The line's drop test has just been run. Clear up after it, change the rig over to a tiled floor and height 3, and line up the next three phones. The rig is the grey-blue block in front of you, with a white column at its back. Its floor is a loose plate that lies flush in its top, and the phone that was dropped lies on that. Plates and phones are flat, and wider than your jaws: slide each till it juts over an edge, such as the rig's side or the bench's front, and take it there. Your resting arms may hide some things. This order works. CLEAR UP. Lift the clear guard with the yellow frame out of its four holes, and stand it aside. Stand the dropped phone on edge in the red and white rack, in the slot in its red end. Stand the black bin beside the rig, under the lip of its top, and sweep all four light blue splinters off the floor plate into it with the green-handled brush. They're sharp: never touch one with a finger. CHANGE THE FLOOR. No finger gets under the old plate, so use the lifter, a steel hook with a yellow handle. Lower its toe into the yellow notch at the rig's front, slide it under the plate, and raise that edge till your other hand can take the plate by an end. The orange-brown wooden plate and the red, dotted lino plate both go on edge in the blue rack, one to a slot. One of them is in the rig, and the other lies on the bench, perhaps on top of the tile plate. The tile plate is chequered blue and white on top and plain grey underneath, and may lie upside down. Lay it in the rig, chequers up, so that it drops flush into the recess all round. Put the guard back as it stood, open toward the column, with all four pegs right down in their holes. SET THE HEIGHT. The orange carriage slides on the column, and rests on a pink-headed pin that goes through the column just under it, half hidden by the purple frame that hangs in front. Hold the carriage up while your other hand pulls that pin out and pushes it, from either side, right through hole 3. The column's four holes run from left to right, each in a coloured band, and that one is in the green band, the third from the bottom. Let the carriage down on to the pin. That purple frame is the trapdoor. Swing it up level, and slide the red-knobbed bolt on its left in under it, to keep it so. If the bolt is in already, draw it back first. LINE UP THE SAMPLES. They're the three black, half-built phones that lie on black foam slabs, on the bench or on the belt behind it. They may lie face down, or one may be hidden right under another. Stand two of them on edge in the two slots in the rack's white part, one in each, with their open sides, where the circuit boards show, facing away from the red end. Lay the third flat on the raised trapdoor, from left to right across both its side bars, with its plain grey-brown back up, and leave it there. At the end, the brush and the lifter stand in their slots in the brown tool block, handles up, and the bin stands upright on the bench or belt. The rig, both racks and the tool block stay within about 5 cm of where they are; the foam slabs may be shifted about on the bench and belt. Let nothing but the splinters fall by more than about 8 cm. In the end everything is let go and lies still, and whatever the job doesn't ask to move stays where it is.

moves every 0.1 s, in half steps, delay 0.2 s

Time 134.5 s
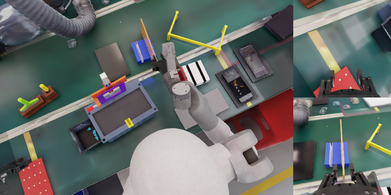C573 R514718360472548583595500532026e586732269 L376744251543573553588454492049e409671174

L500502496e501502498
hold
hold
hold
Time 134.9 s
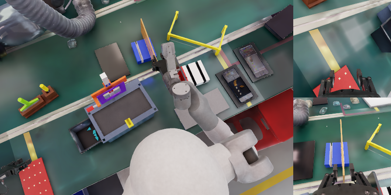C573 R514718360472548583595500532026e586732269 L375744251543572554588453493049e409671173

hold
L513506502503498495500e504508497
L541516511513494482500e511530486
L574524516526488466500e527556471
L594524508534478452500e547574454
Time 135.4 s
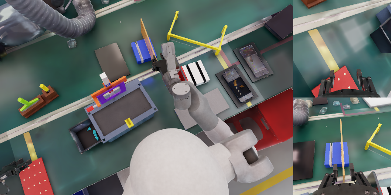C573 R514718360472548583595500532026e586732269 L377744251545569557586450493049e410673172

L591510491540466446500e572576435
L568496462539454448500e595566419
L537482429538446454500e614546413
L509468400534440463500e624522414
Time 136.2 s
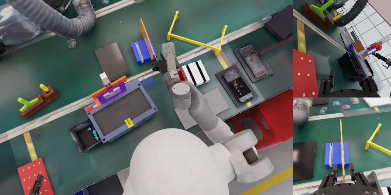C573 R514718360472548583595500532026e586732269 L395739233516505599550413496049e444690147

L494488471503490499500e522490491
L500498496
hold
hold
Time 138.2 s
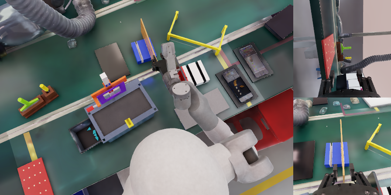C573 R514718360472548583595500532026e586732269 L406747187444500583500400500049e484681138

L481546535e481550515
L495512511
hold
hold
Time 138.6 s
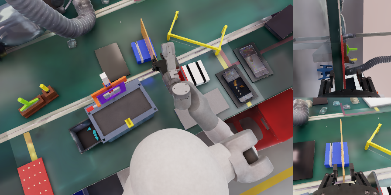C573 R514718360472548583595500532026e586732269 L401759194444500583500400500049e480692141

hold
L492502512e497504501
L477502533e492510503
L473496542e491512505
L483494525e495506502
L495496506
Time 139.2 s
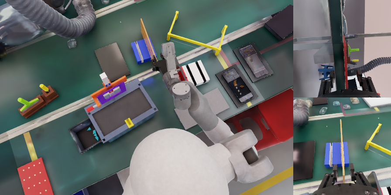C573 R514718360472548583595500532026e586732269 L399760197444501583499400501049e479693142

hold
hold
hold
L498500499500500500460
L498500499500500500460
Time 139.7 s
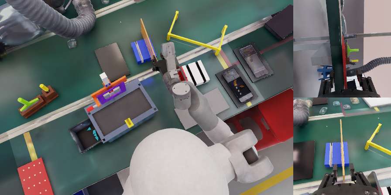C573 R514718360472548583595500532026e586732269 L398759200445500583500400500049e478694142

L500500500500500500462
L500500500500500500480
L500500500500500500495
hold
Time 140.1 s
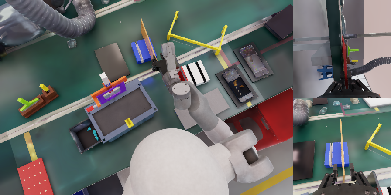C573 R514718360472548583595500532026e586732269 L398759200445500583500400500005e478693142

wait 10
L500478500
L500456500
L519428520503508512496
L539414543506516525496
L547410554508520529496e537490502
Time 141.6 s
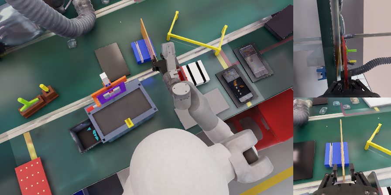C573 R514718360472548583595500532026e586732269 L398753201446499584502400500005e480690141

L548410552508520529496e539496506
L542406551510520529496
L543408552508520529496
L545410553506520529496e527494504
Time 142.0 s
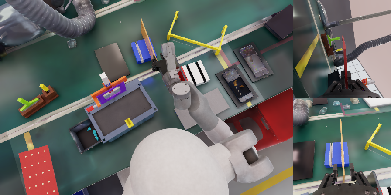C573 R514718360472548583595500532026e586732269 L407735211459485590521402493005e486687140

L548410552507520530496e530502508
L543406552510520529496
L546408556508520529496
L529446532505512518496e510502503
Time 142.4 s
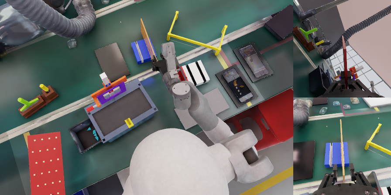C573 R514718360472548583595500532026e586732269 L417717222478473594539409483005e490686141

L511482510502504505496e509508504
hold
hold
hold
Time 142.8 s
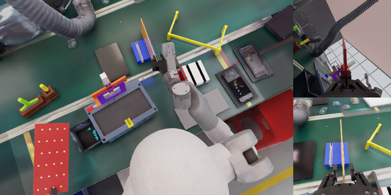C573 R514718360472548583595500532026e587732269 L422708228487469594546414478005e491685141

R500502500e500500500
R499504502499498502500e505498498
R496510503498496504500e513498500
R498514504497494505500e523494498
R496518503496492507500e530492497
R497520505497490510500e535490497
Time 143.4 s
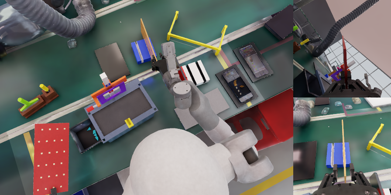C573 R513718360469548582594503534026e588731269 L422708228487469594546414478005e491685141

R496520505497488510500e540488495
R497518505498488508500e544484497
R496514505499486511500e547482499
R496510505500482513500e554478495
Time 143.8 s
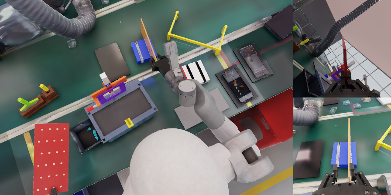C573 R511721361459546578590510542026e595729268 L422708228487469594546414478005e491685141

R496506503503480512500e555474496
R500500500505478513500e557470497
R500492496507476512500e559466498
R500486491508474511500e558462499
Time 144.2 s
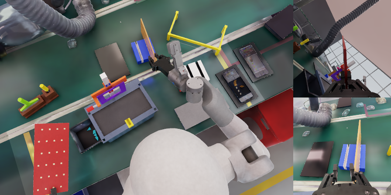C573 R509721361443540572582519555026e605725268 L422708228487469594546414478005e491685141

R499480484510472512500e555458500
R500476478512468512500e555454502
R500474469513466511500e554452504
R501470461514464507500e550450507
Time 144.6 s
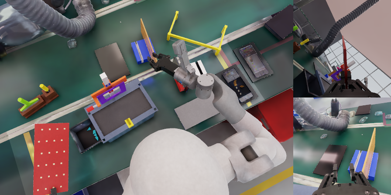C573 R507716358425528560566522572026e616717268 L422708228487469594546414478005e491685141

R501468452515460505500e545448508
R505468444515458505500e542446509
R508472437514458503500e539444510
R510476429515458501500e535444510
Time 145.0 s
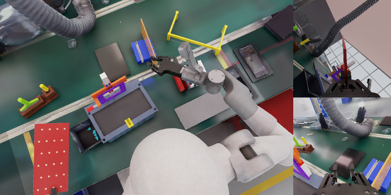C573 R506708349409517539541517589026e626707270 L422708228487469594546414478005e491685141

R512478426515456501500e530446512
R518484422514456498500e526448515
R522488424515458496500e522448515
R524492423513458495500e519452516
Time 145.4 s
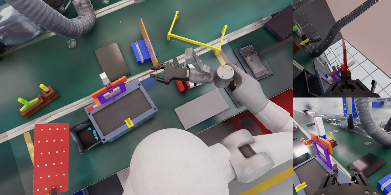C573 R508702334401512509510507599026e632696272 L422708228487469594546414478005e491685141

R529496427512460495500e514456516
R530500434511462496500e510460516
R531502442511466496500e508462515
R530504448509470495500e506468514
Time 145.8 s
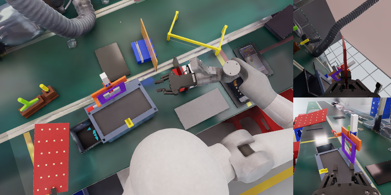C573 R513700318403514480480497598026e636687275 L422708228487469594546414478005e491685141

R528506456507474495500e505472512
R523506467504478495500e504478511
R518504477504484497500e501484507
R511502487504492497500e501490503
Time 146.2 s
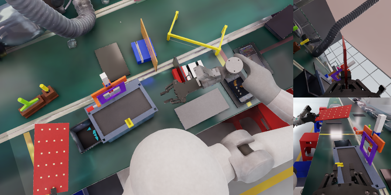C573 R518700307410519461459492591026e637681278 L422708228487469594546414478005e491685141

R504500495e502496501
R502502496
R500502496
R500502496
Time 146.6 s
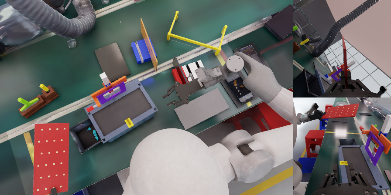C573 R520700305412521457455491589026e637680279 L422708228487469594546414478005e491685141

hold
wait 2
L503500508501504503496e491506500
L509502536503510508496e470520499
L523502571507522517496e440536500
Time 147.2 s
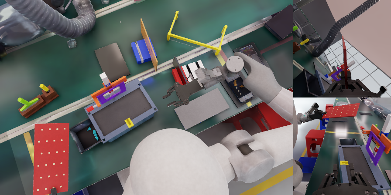C573 R520700305412521457455491589026e637680279 L422708228488469594547414478005e490686141

L540498604512532526496e411552505
L556488623515538534496e386560515
L573482629517544544496e368556529
L589476623519548552496e352548544
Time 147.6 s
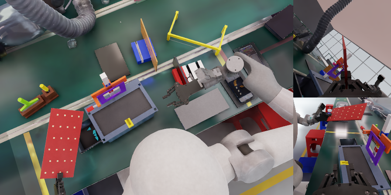C573 R520700305412521457455491589026e637679279 L427708244508463593554423465005e477693142

L598474610520548559496e343530557
L599480588522546564496e345508567
L595488566523546567496e353486573
L583498545521542566496e367466573
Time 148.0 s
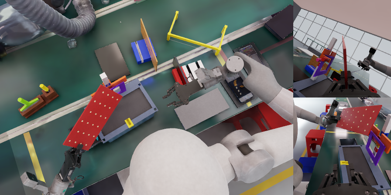C573 R520700305412521457454491589026e637679279 L445703267550464578563453438005e449700151

L563508526520536563496e388448566
L544514510517530557496e411442555
L526516502515524547496e434442544
L512514497510518534496e454452531
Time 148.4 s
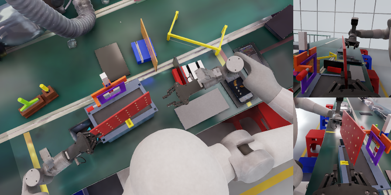C573 R520700305412521457454491589026e637679279 L461703275582484556555492417005e424694164

L504510497506510521496e474468516
L500506500502504510496e490486506
L500504500
hold
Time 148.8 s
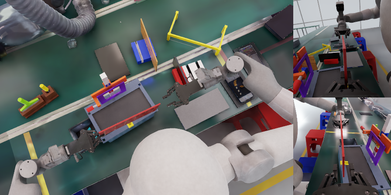C573 R520700305412521457454491589026e637679279 L463705275589499546546508411005e415686170

hold
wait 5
R487504496e497504505
R458508482e490516515
R438508468e485526522
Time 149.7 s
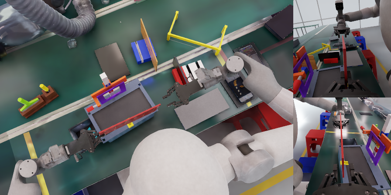C573 R520701305412521457455492589026e637680279 L463706275589500545545509411005e415686170

R446502469e486522520
R474498485e493510510
R493496496
hold
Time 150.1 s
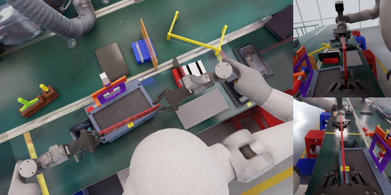C573 R511703300412521457454492589026e635683282 L463706275589500545545509411005e415686170

hold
hold
R499498502500502500474
R499500502500500500474
R500500500500500500484
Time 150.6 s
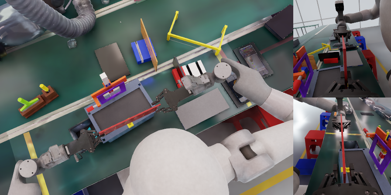C573 R510702300412521457454491589021e635683282 L463706275589500545545509411005e415686170

hold
hold
hold
hold
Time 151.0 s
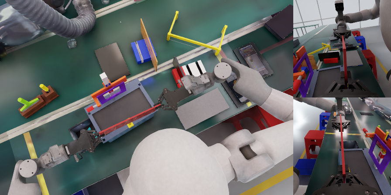C573 R510702300412521457455492589005e635683282 L463706275589500545545509411005e415686170

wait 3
L500500500500500500517
L500500500500500500517
L500500500500500500514
hold
hold
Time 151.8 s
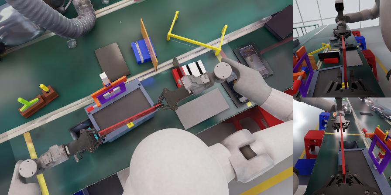C573 R510702300412521457455491589005e635683282 L463706275589500545545509411019e415685170

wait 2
L473476487501494498500
L447450472502490496500
L437444465500488500500
L435444464501486498500e542510449
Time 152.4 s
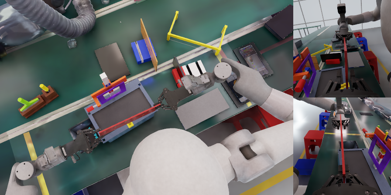C573 R510702300412521457455491589005e635683282 L459702274588498548548509413020e415683168

L459464480504492497500e525504472
L487492494
hold
hold
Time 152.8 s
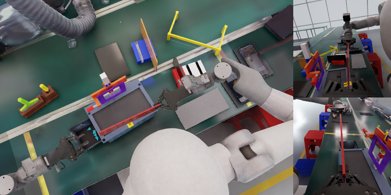C573 R510702300412521457455491589005e635683282 L450693268585497553553509416020e420682161

hold
R493484514502506510496e498514495
R483444554508520535496e490548480
R482398600512536562496e476586462
R504376624513546573496e466604452
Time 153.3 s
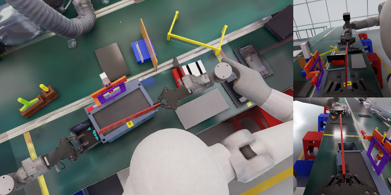C573 R509699302410516460458487590005e634686281 L450693268585497553553509416020e420682161

R527384618511546568496e458594453
R532424580507532546496e467562466
R516468535504514520496e485528486
R504490511502504505496
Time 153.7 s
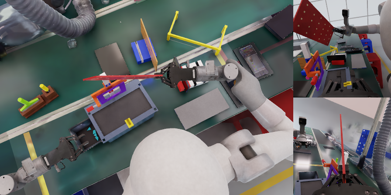C573 R511678323404475487496469595005e629702273 L450693268585497553553509416020e420682161

R500496504
hold
hold
R497502505498502499496e498502499
